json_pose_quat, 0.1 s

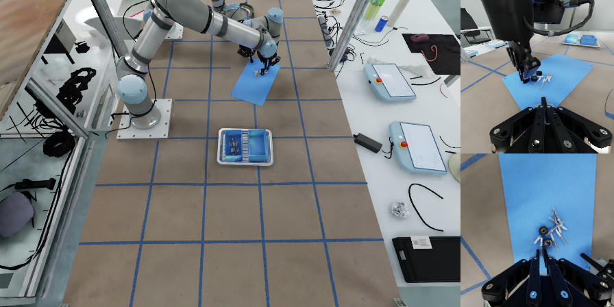R 640 -10 15, 0 0 -100, -89 46 0, 13. L 554 42 16, 35 -75 -56, -90 -43 0, 0. Camera 419 -1112 993, 0 48 -88, 100 -1 0
{"right": {"position": [0.640, -0.010, 0.015], "rotation": [0.000, -0.520, 0.854, 0.001], "gripper": 0.013}, "left": {"position": [0.554, 0.042, 0.016], "rotation": [0.252, 0.745, -0.472, 0.398], "gripper": 0.000}}

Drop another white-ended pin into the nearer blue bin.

{"right": {"gripper": 0.011}}
